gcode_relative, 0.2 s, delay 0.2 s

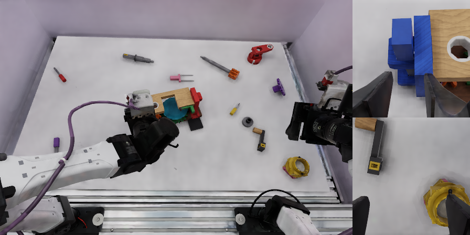R 227 -377 182, 59 -14 -79, -15 -99 7, 63. L 302 96 132, 93 23 -30, 24 -97 0, 28. Camera -2 3 704, 46 -3 -89, 0 -100 3

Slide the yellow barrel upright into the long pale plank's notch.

T1 G91 G1 X-20.6 Y-13.5 Z-12.6 A1.0 B1.1 C0.0 S62.7
T2 G91 G1 X-2.2 Y17.9 Z5.6 A0.5 B3.7 C-0.4 S27.8
